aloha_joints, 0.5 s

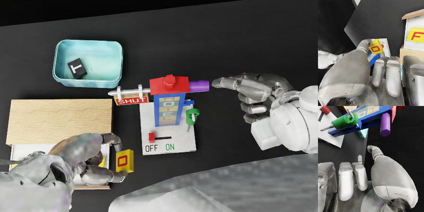R joints 84 -60 -15 113 2 -46 -18, 435 -116 185, 37 84 -39, -24 50 84, 33, tips -47 -75 198, -46 -119 199, -24 -79 96, -4 -83 91, 16 -88 80. L joints 117 -40 -71 114 -43 -34 -4, 321 118 119, -22 -51 -83, 94 10 -31, 45, tips -48 68 199, -48 124 199, -25 76 99, -5 79 94, 14 82 84. Camera 191 54 871, 31 -5 -95, -17 -99 0
[2.045, -0.697, -1.231, 1.998, -0.750, -0.596, -0.076, 0.48, -0.048, 0.068, 0.199, -0.048, 0.124, 0.199, -0.025, 0.076, 0.099, -0.005, 0.079, 0.094, 0.014, 0.082, 0.084, 1.465, -1.041, -0.266, 1.973, 0.036, -0.802, -0.307, 0.35, -0.047, -0.075, 0.198, -0.046, -0.119, 0.199, -0.024, -0.079, 0.096, -0.004, -0.083, 0.091, 0.016, -0.088, 0.080]

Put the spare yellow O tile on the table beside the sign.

[2.044, -0.672, -1.152, 2.040, -0.636, -0.564, -0.157, 0.41, -0.048, 0.068, 0.199, -0.048, 0.125, 0.199, -0.025, 0.076, 0.099, -0.005, 0.079, 0.094, 0.014, 0.082, 0.084, 1.545, -1.050, -0.297, 2.037, 0.048, -0.833, -0.493, 0.36, -0.047, -0.075, 0.198, -0.046, -0.119, 0.199, -0.024, -0.079, 0.096, -0.004, -0.083, 0.091, 0.016, -0.088, 0.080]
